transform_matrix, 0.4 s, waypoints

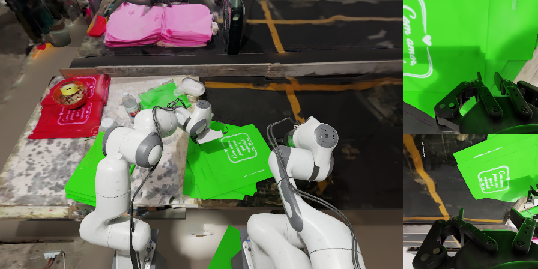R 349 -363 391, 49 -1 -87, 2 100 0, 88. L 551 -18 66, -1 0 -100, -34 94 0, 31. Camera -176 6 1214, 57 -2 -82, -1 -100 1
right matrix: -0.870 0.017 0.493 0.349 0.013 1.000 -0.012 -0.363 -0.493 -0.004 -0.870 0.391; gripper: 0.088
left matrix: -0.940 -0.340 -0.007 0.551 -0.340 0.940 -0.001 -0.018 0.007 0.002 -1.000 0.066; gripper: 0.031

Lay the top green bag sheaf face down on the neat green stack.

left matrix: -0.936 -0.351 -0.007 0.558 -0.351 0.936 0.007 -0.021 0.004 0.009 -1.000 0.016; gripper: 0.032
